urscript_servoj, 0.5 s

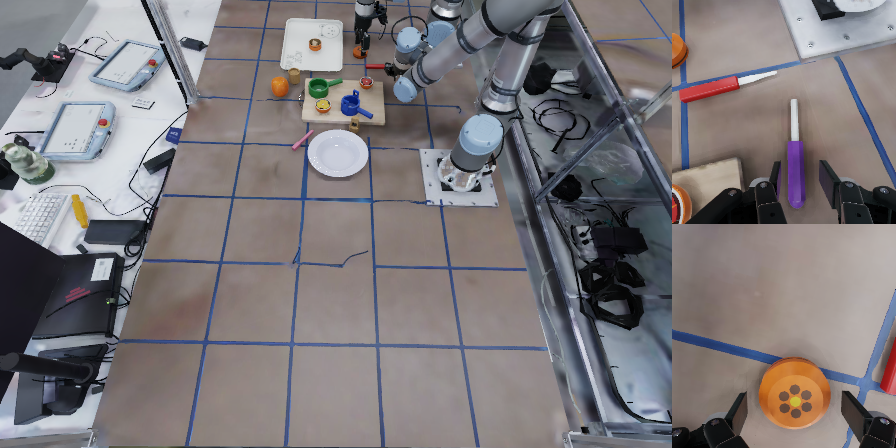R joints 77 -93 146 -145 -90 -208, 337 -316 25, 0 0 -100, -26 97 0, 82. L joints -127 -98 -140 -19 64 -295, 181 -78 65, -13 -48 -87, -97 25 0, 36. Camera 462 1122 1000, -2 -48 -88, -100 -1 3
servoj([1.3469, -1.6179, 2.5532, -2.5226, -1.5652, -3.6220]) # right
rq_move(0) # right
servoj([-2.2109, -1.7182, -2.4502, -0.3340, 1.1108, -5.1513]) # left
rq_move(143) # left

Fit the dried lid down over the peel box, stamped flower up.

servoj([1.3484, -1.5586, 2.5728, -2.6007, -1.5652, -3.6205]) # right
rq_move(50) # right
rq_move(142) # left
